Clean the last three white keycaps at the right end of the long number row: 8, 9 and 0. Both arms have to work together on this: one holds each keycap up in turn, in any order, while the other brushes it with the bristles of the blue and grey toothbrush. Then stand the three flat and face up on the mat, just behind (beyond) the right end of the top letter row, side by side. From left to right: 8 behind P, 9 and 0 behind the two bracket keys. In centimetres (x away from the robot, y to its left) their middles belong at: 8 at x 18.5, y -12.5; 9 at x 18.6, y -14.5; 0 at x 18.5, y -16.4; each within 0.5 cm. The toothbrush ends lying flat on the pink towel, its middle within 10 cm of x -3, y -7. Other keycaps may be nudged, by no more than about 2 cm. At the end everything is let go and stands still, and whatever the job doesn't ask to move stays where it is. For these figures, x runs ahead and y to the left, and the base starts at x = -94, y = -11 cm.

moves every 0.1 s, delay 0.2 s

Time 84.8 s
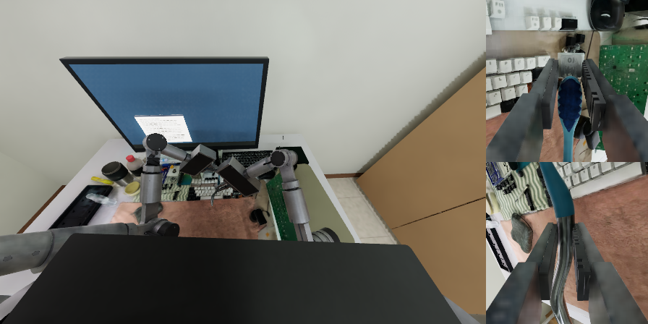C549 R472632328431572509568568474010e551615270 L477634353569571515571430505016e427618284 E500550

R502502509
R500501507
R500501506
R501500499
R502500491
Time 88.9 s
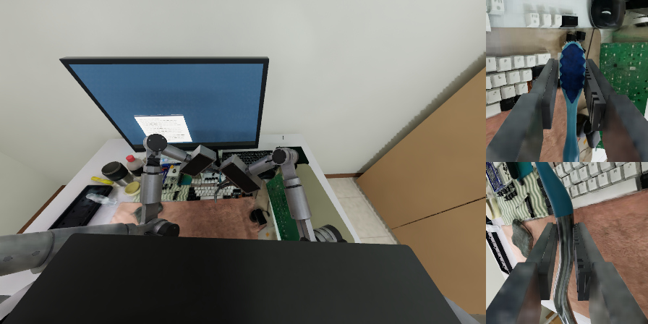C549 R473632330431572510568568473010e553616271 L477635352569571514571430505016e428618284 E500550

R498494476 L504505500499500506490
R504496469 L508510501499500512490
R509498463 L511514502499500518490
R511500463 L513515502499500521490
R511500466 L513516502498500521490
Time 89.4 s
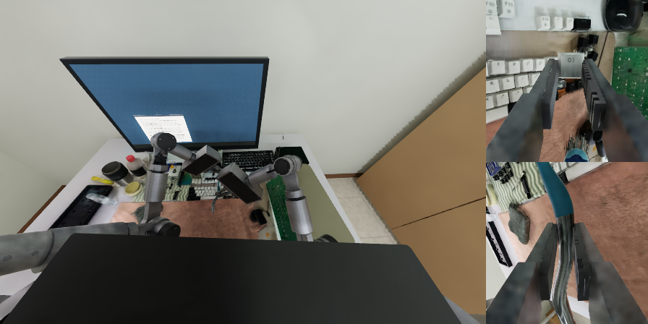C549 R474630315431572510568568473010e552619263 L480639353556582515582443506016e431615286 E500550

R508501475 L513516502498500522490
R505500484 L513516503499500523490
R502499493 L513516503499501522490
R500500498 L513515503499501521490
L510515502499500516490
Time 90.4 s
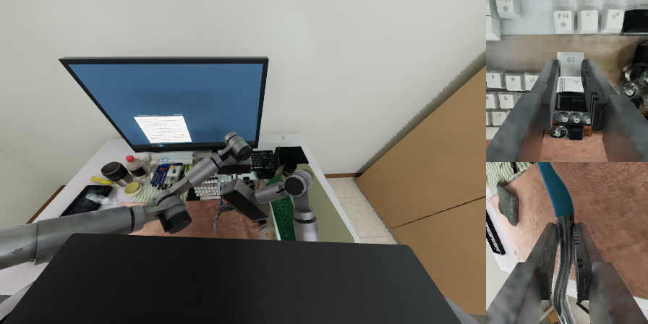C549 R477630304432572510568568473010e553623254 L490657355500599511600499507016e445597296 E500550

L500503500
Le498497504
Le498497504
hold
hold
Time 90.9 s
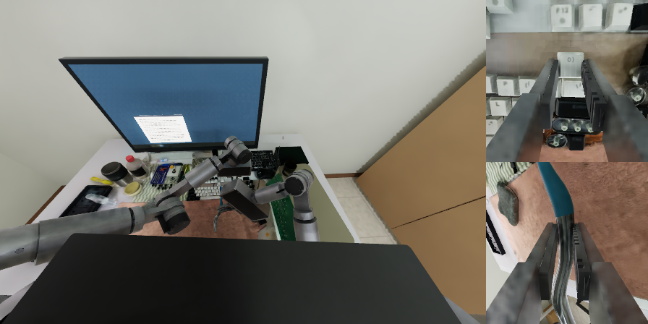C549 R477630304432572510568568473010e553623254 L490660354500599511600500507016e444598296 E500550

hold
L500501500
L500502500
L501504500
L500507500
L500508500
L500508499e495498504
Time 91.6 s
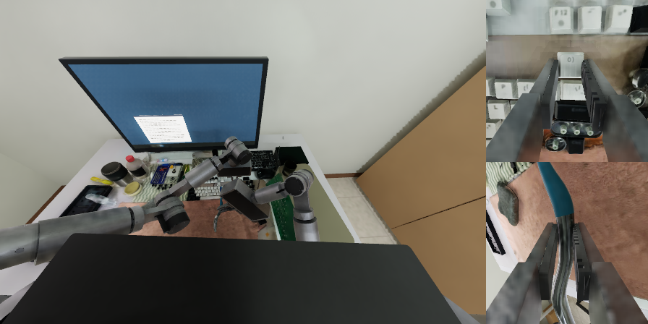C549 R477630304432572510568568473010e553623254 L490661355500599511600499507016e443599297 E500550

L500507499e494498505
L499507500
L500505501
L500503500
hold
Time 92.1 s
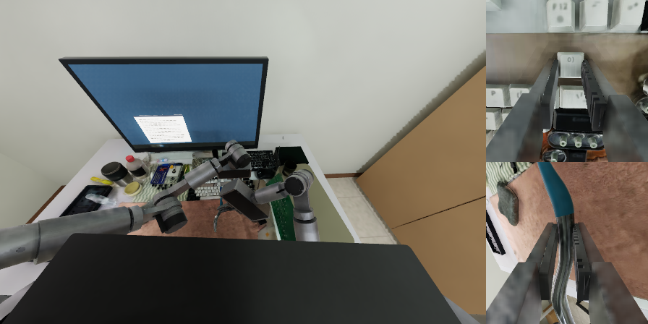C549 R477630304432572510568568473010e553623254 L490664355500599511600499507016e442599297 E500550

hold
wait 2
L500500500500500501514
L500500500500500501507
hold
hold
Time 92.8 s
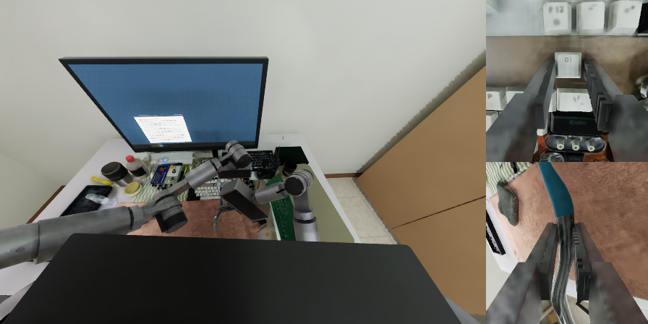C549 R477630304432572510568568473010e553623254 L491664355500599511600500507026e442599297 E500550

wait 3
L500498500
L500495500
L499491500
L497488501
L490489503498500500500
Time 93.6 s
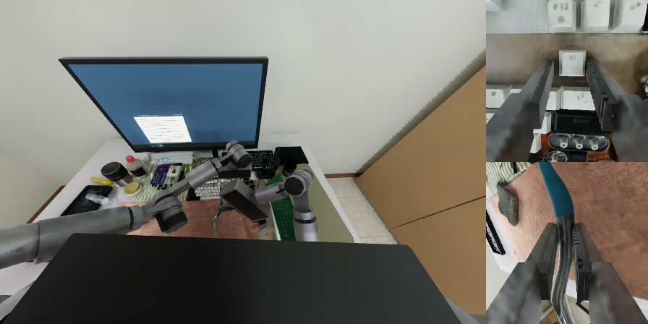C549 R477630304432572510568568473010e553623254 L490664354498599511600501507024e441598298 E500550

L483492505497500499500
L477495507496500499506
L473498508495500500506e481495512
L473498508496500500500
L473498508496500500500
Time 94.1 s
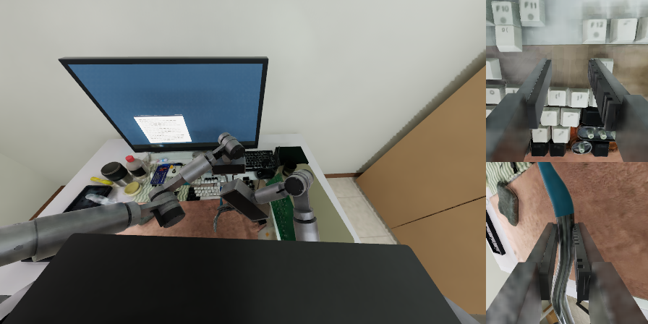C549 R477630304432572510568568473010e553623254 L481660357500600505600500507029e437597301 E500550

L480499506497499500500
L489498504
L495499501
hold
hold
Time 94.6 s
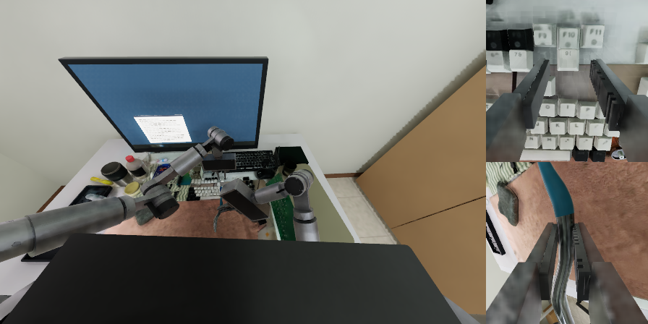C549 R477630304432572510568568473010e553623254 L472659360499600501600501508029e431596304 E500550

hold
L500501500
L500502500
L500505500
L501507500
L501508500
L500508500
L500508500
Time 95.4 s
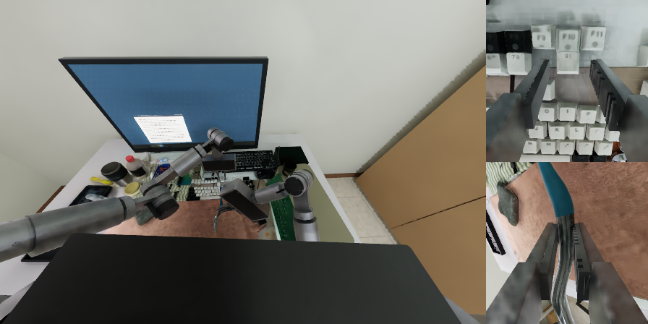C549 R477630304432572510568568473010e553623254 L472662360500600501600500508029e431596304 E500550

L500507500
L500504500
L500503500
hold
hold
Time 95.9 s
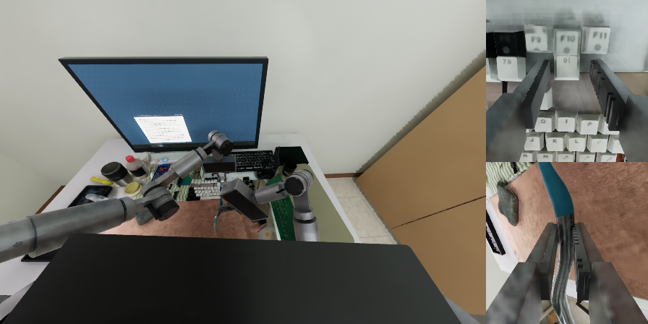C549 R477630304432572510568568473010e553623254 L472665360500600501600500508029e431597304 E500550

hold
hold
L500500500499500500479
L500500500499500500479
L501499501500500499488
L501500500500500499492
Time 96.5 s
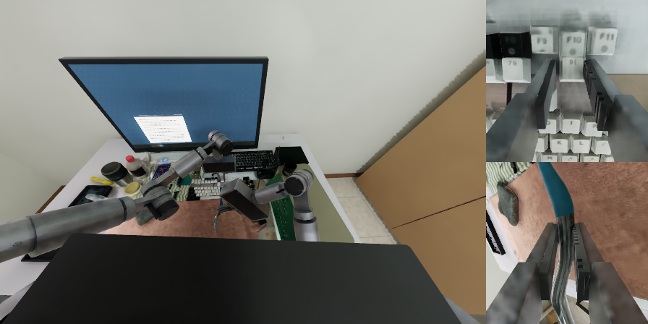C549 R477630304432572509568568473010e553623254 L472665360499600501600501507016e431597304 E500550

L501500499500500500492
L500499500500500500493
L500497500
L500495500
L500489500
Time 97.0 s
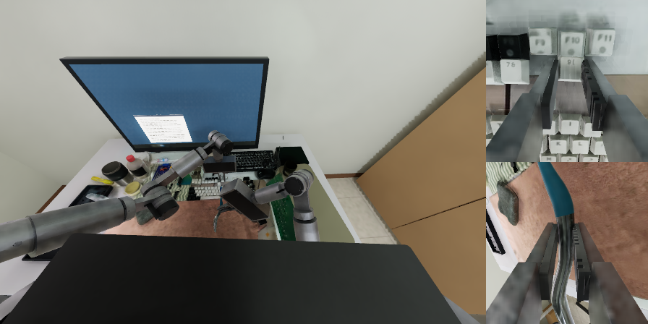C549 R477630304432572510568568473010e553623254 L472665360500600501600500507016e431597304 E500550

L500485499501500498490
L502481498503499492490
L502479497504498488490
R499500503 L502479495505498484490
R498499507 L504478493507498481490
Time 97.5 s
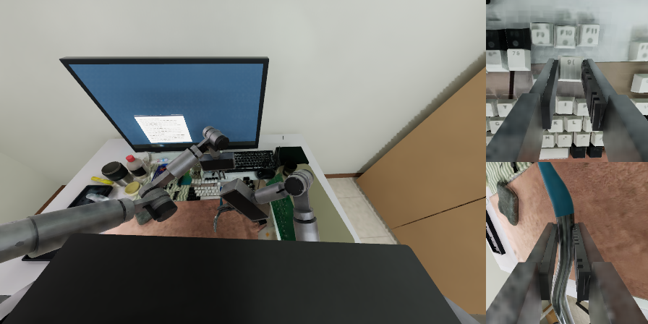C549 R477630304432572510568568473010e553623255 L473656359510599504599490508016e427602301 E500550

R495499514 L503478492507498480490
R493499521 L503477493506498480490
R491499525 L503477493507498480490
R490499527 L504477493507498479490
R491499526 L503479493506498481490
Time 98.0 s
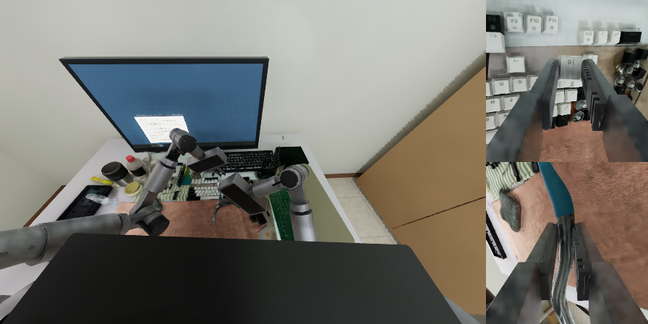C549 R475631312432573509568568473010e552621259 L475643356545588517588453508016e418615291 E500550

R492499524 L503480494506498482490
R495499517 L503486495504499487490
R497499510 L501491496502499492490
R498500504 L501495499501500497490
Re503499505 L500499500
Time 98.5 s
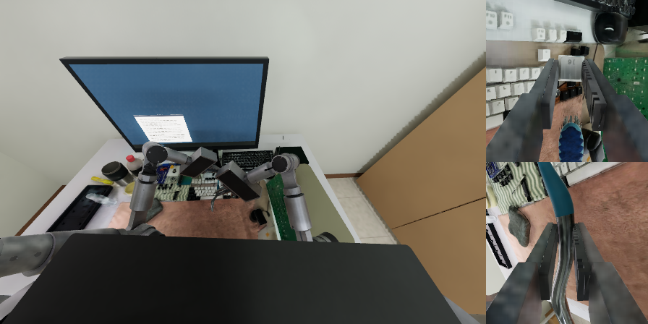C549 R472631322432573510568568473010e551617267 L477634354567570525571430506016e415623281 E500550

Re503500504
hold
hold
hold
R502500504
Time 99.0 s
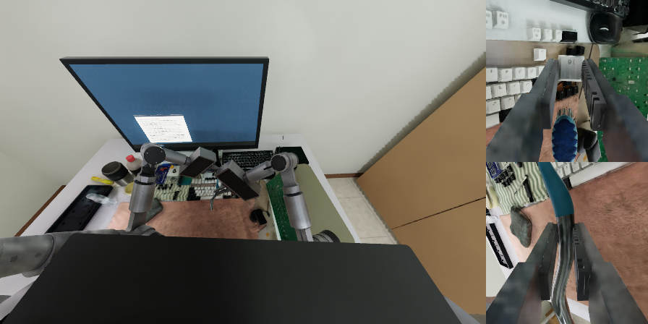C549 R471630322432572509568568473010e552617269 L477634353567570525571430506016e415624280 E500550

R503500508
R503501513
R503502515
R506505514
R508508512
R505506510
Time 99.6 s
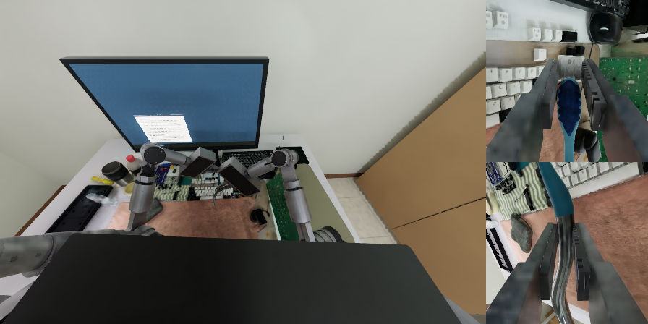C549 R473632328431572509568568474010e553616272 L477634353567570525571430506016e415624280 E500550

R502503509
R501501508
R501501507
R501500499
R501500492
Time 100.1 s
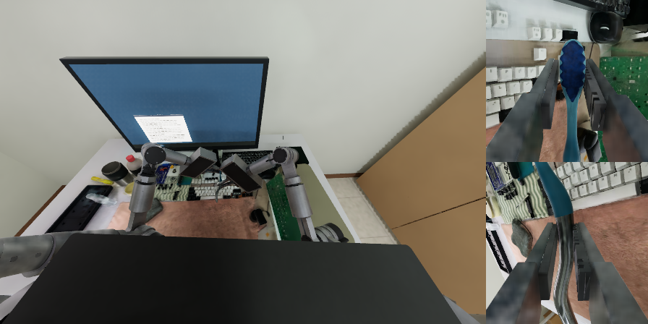C549 R474632332431571509568569475011e555615273 L477634353567570525571430506016e415624280 E500550

R502501489
R502501487
R501502495
R500501504
R500500510
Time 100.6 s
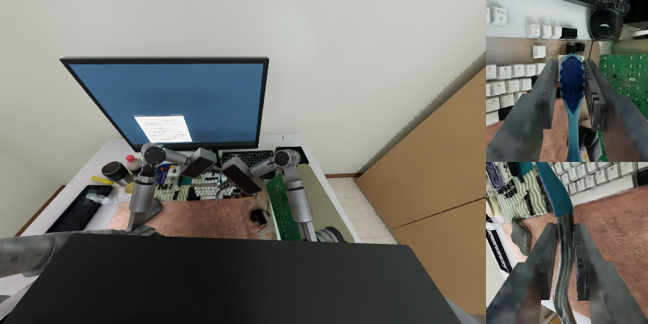C549 R474632329431572510568569475011e555616272 L477635353567570524571430505016e415624280 E500550

R499500513
R500500506
R502500498
R502501492
R502501487
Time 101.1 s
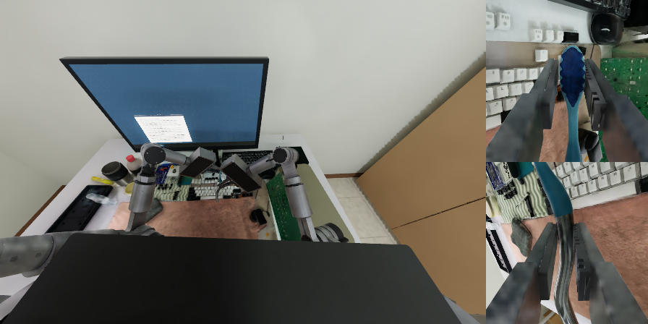C549 R474632331431572509568569475011e555615273 L477635353567570525571430505016e414624280 E500550

R501502493
R500502501
R500500508
R500500513
R500500508
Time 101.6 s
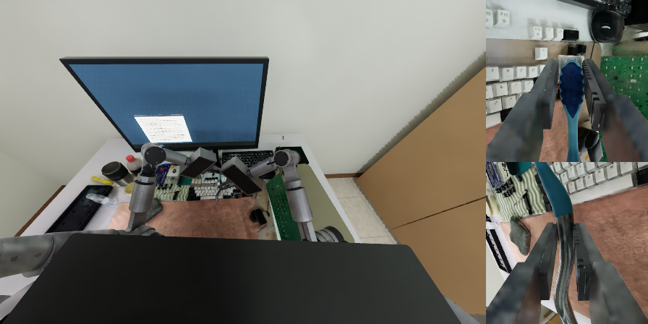C549 R474633329431572509568569475011e555616272 L476635353567570525571430505016e415624280 E500550

hold
R502501495
R502501488
R502501492
R501501497
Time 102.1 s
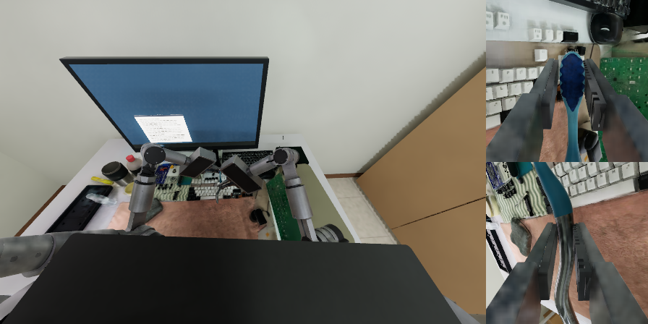C549 R474632330431572510568569475011e555616273 L477634353567570524571430505016e414624280 E500550

R500501506
R499501512
R499500512
R500500511
R501500506
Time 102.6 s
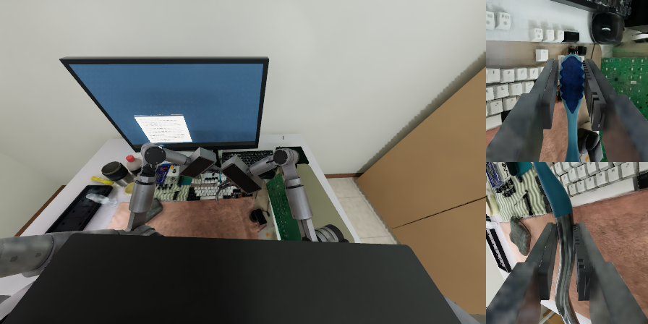C549 R474633332431572509568569475011e555615273 L477635353567570525571430505016e414624280 E500550

hold
hold
hold
R500500498
R500500496
R500500492
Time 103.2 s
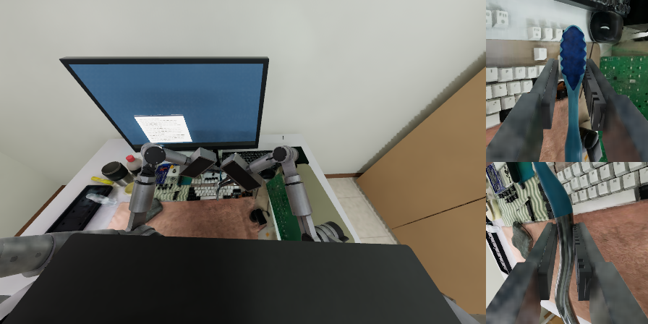C549 R474632333431572510568569474011e555615274 L477634353567570525571430505016e414624280 E500550

R499498489
R497496486
R496495484
R497494479 L501502500500500503490
R498494475 L501505501500500506490
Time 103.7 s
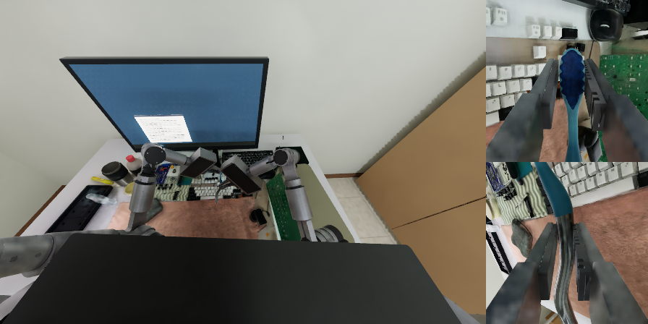C549 R474632328432572510568568472011e554617270 L477634353567570524571430505016e415623281 E500550

R504496469 L503510500499500512490
R509499464 L504514500498500517490
R511500463 L505515502499500521490
R512500465 L505517502499500522490
R508500475 L506517502499500522490
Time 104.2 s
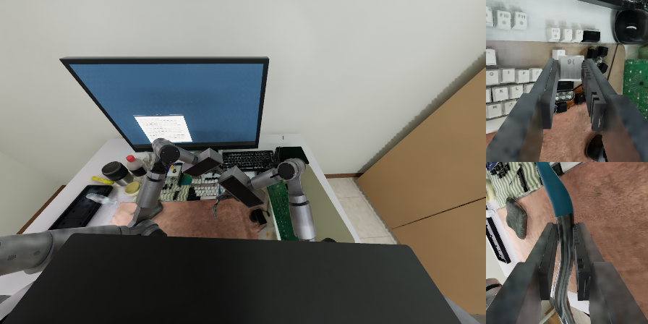C549 R476630311431572510568568473010e553621261 L478640354547585524586450507016e419619286 E500550

R505501484 L505516502498500522490
R502500492 L505515502498501522490
R500500498 L505515502499501522490
L504516501499500517490
L504516501499500512490
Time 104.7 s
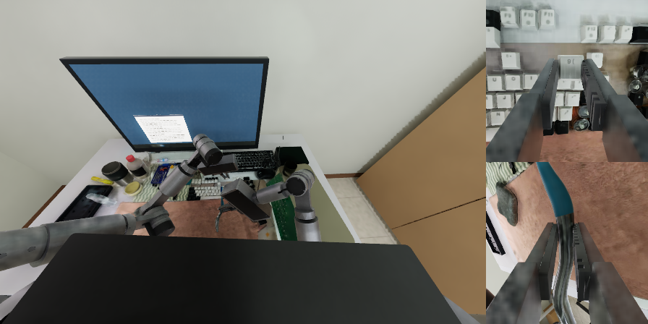C549 R478630304432572510568568472010e555624255 L481651355509597522599489507016e429610294 E500550

L503516500500500506490
L502515500
L500512500
L499508499
L500503499
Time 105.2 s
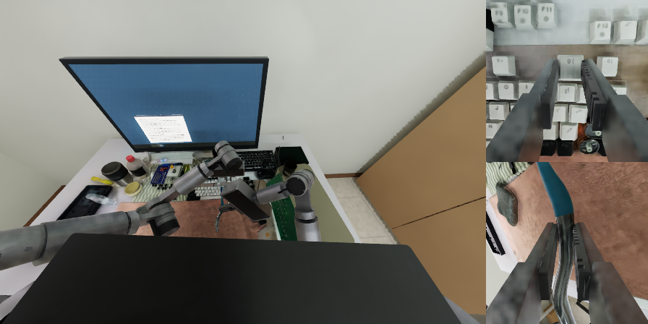C549 R478630304432572510568568473010e555624255 L482658355499598522600500507016e434606295 E500550

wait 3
L500501500
L500502500
L500505499
L500507499
L499508500
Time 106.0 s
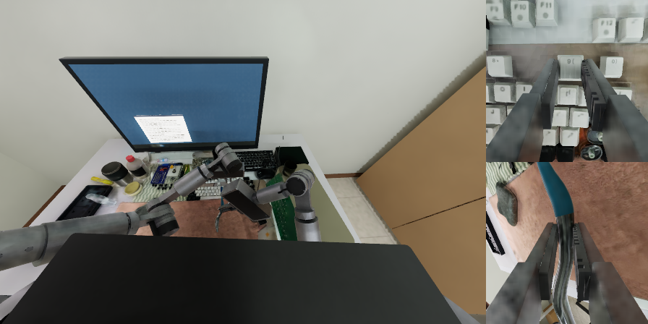C549 R478630304432572510568568473010e555624255 L482660355499598522600500507016e433607295 E500550

L499508500
L500508500
L500507500
L500505500
L500503500
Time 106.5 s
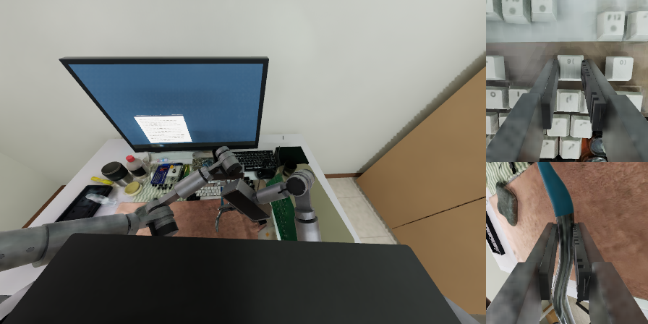C549 R478630304432572510568568473010e555624255 L482664355499598522600500507016e433608294 E500550

hold
hold
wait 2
L500500500499500500514
L500500500499500500507
hold
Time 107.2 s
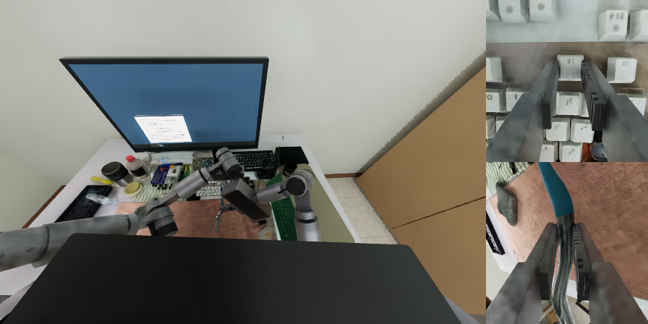C549 R478630304432572510568568473010e555624255 L482664355499598522600500507021e433609294 E500550

hold
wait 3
L500498500
L500496500
L499492500
L499489500
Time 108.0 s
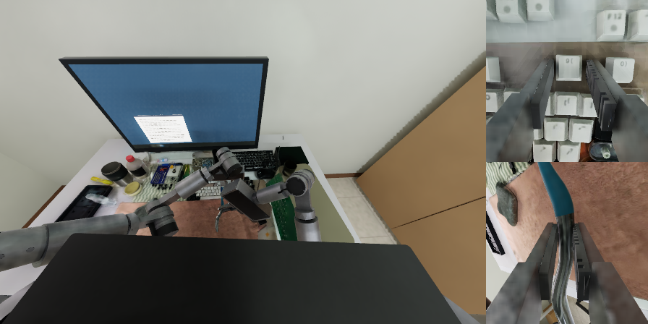C549 R478630304432572510568568473010e555624255 L482664355498598521600500507023e433608294 E500550

L494490500
L489491499498500500500
L482495499496500500506
L478496499495500499506
L476498499495500499500
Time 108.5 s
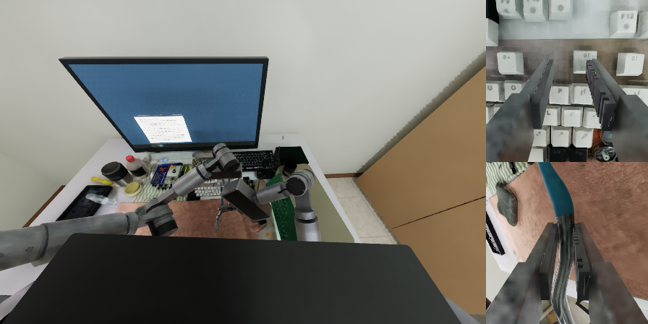C549 R478630304432572510568568473010e555624255 L477660354498598518600501507026e431608295 E500550

L478498499496500500500
L484499499497500500500
L490499499
L496499500
L499500500
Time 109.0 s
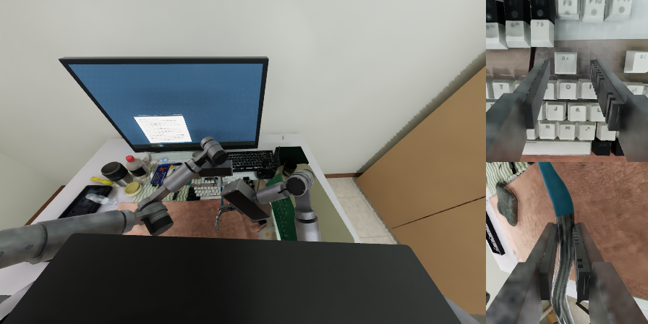C549 R478630304432572510568568473010e555624255 L467660354499599512600500507029e426608297 E500550

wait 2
L500500500
L500502500
L501505500
L501506500
L500507500
L500508500
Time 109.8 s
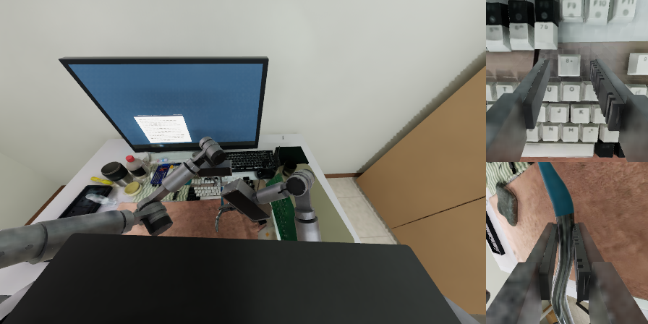C549 R478630304432572510568568473010e555624255 L468661354499599512600500507029e425609296 E500550

L500508500
L500507500
L499504500
L500503500
hold
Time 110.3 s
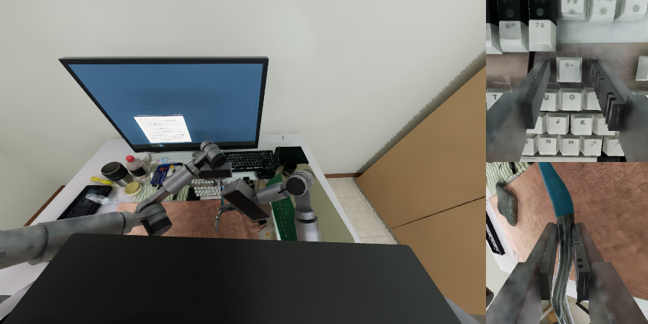C549 R478630304432572510568568473010e555624255 L467664354499599511600500507029e424610296 E500550

hold
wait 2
L500500500499500500479
L500500500499500500479
L501499501500500500488
L501500501500500500493
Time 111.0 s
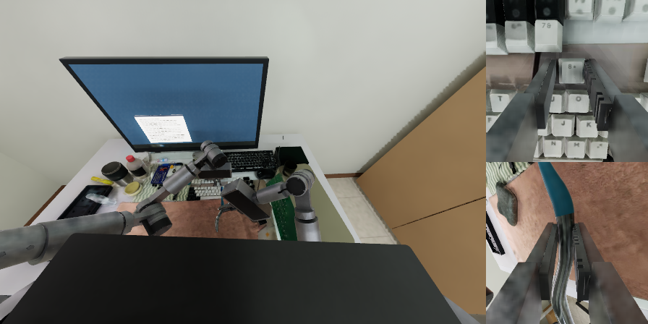C549 R478630304432572509568568473010e554624255 L466665354498599511600501507016e424610296 E500550

L501500500500500500493
L501500500500500499493
L500497500
L500494500
L501487500500500498490
